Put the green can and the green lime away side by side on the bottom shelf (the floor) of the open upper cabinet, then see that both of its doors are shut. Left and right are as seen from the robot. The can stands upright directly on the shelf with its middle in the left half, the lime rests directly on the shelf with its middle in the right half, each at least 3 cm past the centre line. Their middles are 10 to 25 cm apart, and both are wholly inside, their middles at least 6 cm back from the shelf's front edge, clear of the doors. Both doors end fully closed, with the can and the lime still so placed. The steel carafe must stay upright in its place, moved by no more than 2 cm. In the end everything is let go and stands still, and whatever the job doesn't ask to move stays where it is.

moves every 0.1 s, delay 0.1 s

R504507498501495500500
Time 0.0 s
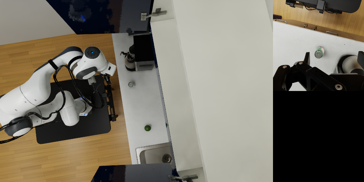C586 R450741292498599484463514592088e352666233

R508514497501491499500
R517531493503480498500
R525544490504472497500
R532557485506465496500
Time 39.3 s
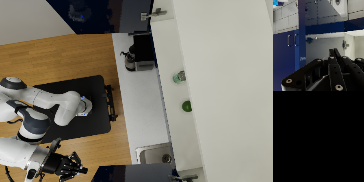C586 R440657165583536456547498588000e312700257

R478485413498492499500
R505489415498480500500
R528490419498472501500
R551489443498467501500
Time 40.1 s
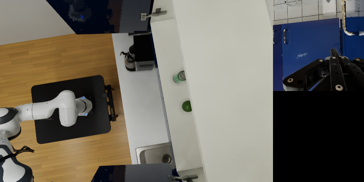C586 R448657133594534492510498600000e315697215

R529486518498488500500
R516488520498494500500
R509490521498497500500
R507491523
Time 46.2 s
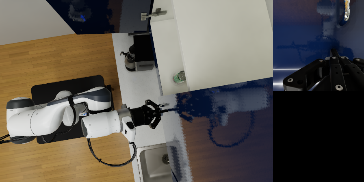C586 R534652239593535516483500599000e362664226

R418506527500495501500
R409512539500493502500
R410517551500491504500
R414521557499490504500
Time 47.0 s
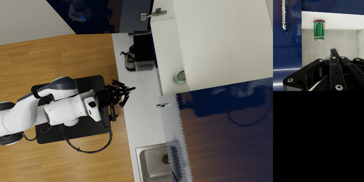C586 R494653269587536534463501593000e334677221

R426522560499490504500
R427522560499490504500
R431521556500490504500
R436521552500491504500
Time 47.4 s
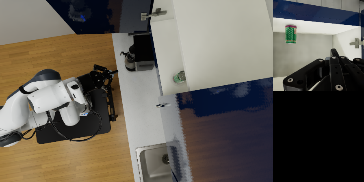C586 R475655289581538545451501587000e327684216

R449519539500494504500
R461518528500496503500
R476516514
R487515505
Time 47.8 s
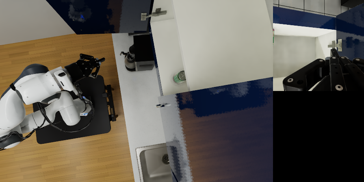C586 R462657300576539552444501583000e323688213

R493514499500502503500
R495513498500502503500
R495512498500502503500
R495512498500502502500
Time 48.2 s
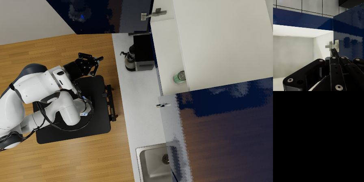C586 R461658301576539552443500582000e323689212

R495510498
R496507498
R498504497
R500501497
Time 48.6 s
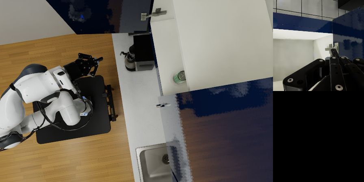C586 R460661301576540551444499583000e322690212

R502499498
R503499498
R503499499
R502499500
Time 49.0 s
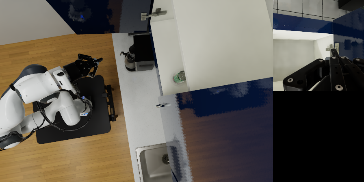C586 R460661300576540551445499583000e321690212

hold
R501499501
R501499501
R501499501
R501499501
R490497509500499500500
R480496517500497500500
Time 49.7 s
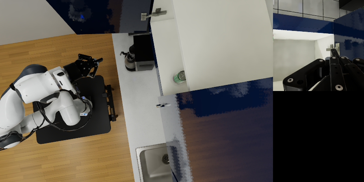C586 R460661300576540551445500583000e321691212

R459494531500495499500
R442492542501492499500
R428490550502490499500
R421490553503489499500
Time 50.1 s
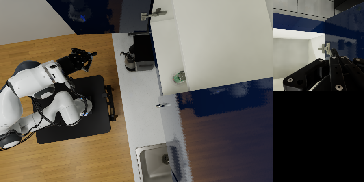C586 R450660309575540553442502581000e320692212

R419490553503488500500
R420490553503488500500
R421490553503488500500
R422489554503489500500
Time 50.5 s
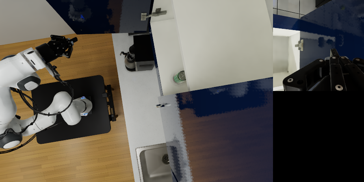C586 R427657326570537561433502574000e317697209

R424489556503490500500
R426489558503492500500
R438490567502500501500
R450490575502507501500
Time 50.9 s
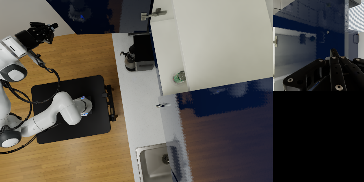C586 R402655345564534568427502568000e315698214

R477490579502519501500
R498489580501528501500
R523488566501534500500
R536485552501538499500
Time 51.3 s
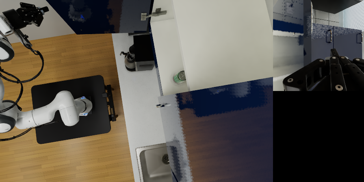C586 R396657367578535552444501583000e311699237

R545482529502536499500
R547481513502534499500
R539481496502528499500
R530482487502522499500
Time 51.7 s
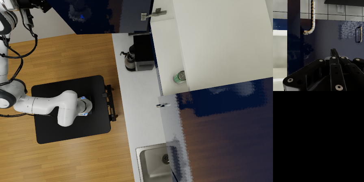C586 R413657374592535520478501598000e315701265

R515484482502514499500
R504487480501507500500
R497489479
R494490477
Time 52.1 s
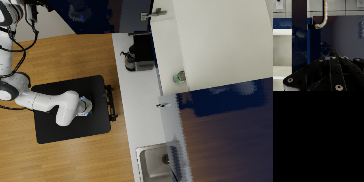C586 R419655370593535509490501600000e319701272

R496491474
R497494471
R500495463
R502495457
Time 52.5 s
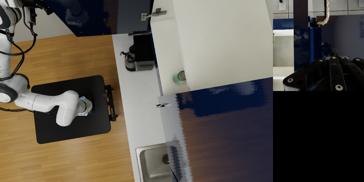C586 R419654365593536508491499600000e317701269

R504495451499498498500
R505494447499498497500
R507495443499497496500
R509495440499497496500
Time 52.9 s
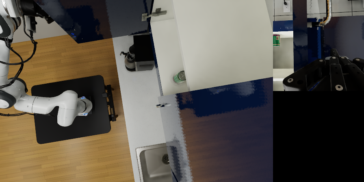C586 R421654352592537509491498600000e313701260

R512496436498497496500
R515496433498498496500
R520497430498498496500
R524497429499498496500
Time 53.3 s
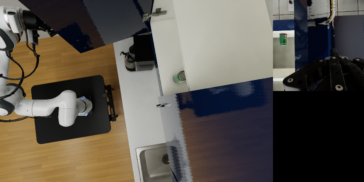C586 R426653335592537509491499600000e309703251

R529498427499497496500
R533498426499497497500
R538499428498497497500
R542500430498497497500
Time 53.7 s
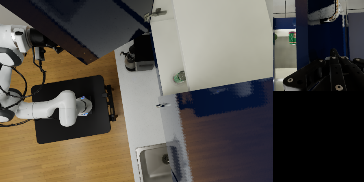C586 R436653315593536510490498600000e307704243

R546500435498497497500
R549500439498496497500
R553501444498496497500
R558501447498496498500
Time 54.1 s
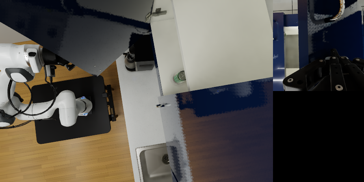C586 R448652298593535510490498600000e308702239

R563501454498496499500
R566501459498496499500
R570500464498496499500
R574499468498496499500
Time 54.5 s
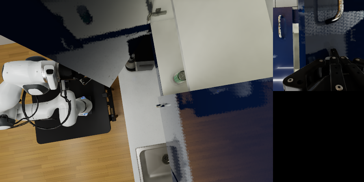C586 R468653282593535511489498599000e314693236

R575499473498496499500
R576498476498497499500
R575496482498497499500
R574493486498497499500
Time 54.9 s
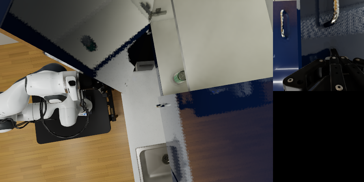C586 R485655275593535513487498599000e324683236

R571492491498497498500
R569492494497498498500
R564492497497498498500
R559492499497498498500
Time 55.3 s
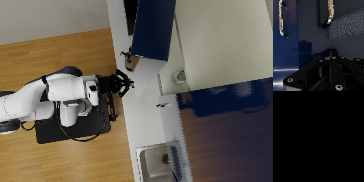C586 R506655271592536514486498599000e339672236

R554491500498498498500
R550491500498498498500
R544491502498498497500
R540491502497498497500
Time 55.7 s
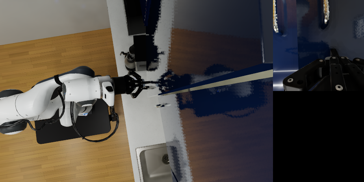C586 R519655271592536514486497599000e352666237

R534492503497498497500
R529492503497498497500
R523492503497498497500
R519492503497498497500
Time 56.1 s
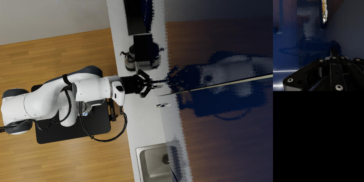C586 R526655271592536515485497599000e359664238

R516493502497499497500
R514493502497499497500
R511493502498499497500
R508494502498499498500
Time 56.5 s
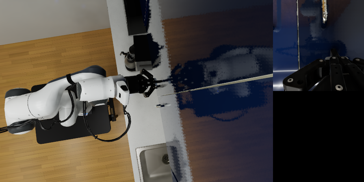C586 R530654272592536515485498599000e362663238

R506494502498499498500
R506494502498499498500
R506494502498499498500
R506494502498499498500
R506494502498499498500
R506494502498499498500
R506494502498499498500
R506494502498499498500
R506494502498499498500
R506494502498499498500
R506494502498499498500
R494494500498499498500
R482494498498499498500
R460505492498499500540
R440518487497499502540
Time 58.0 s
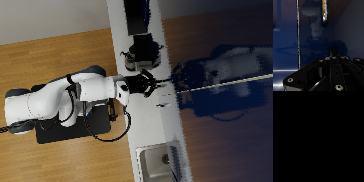C586 R529654272592535515485498599001e361664238

R427532482497498505540
R420541481497498506540
R431538483498498505540
R443534487499498504540
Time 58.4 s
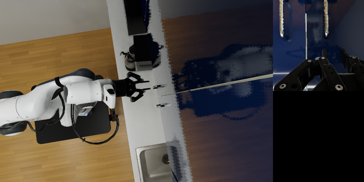C586 R514659267591539513486499599036e347668235

R462524493499497503540
R477516497499497502538
R488510500500497501529
R493506501500497500519
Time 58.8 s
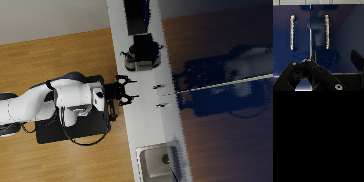C586 R503665264590542512487500599077e337673233

R495505502500497500510
R495503502500497500500
R495502502500497500500
R496501501
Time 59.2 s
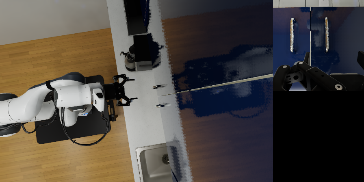C586 R503667264590543513485500599088e336674233

R497500501
R499500500
hold
hold
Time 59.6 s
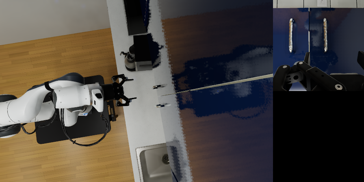C586 R502667264589542515484500599088e335674231

hold
hold
hold
hold
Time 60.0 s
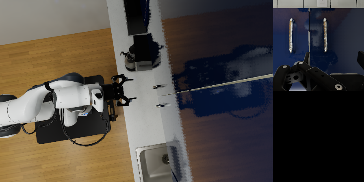C586 R502667264589542515484500599088e335674231

hold
hold
hold
hold
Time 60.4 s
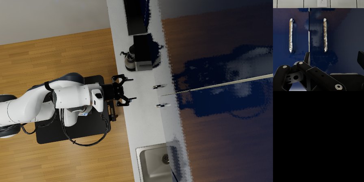C586 R502667264589542515484500599088e335674231

hold
hold
hold
hold
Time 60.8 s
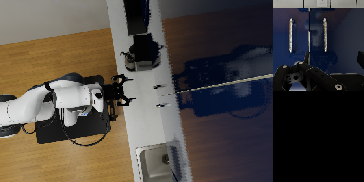C586 R502667264589542515484500599088e335674231

done
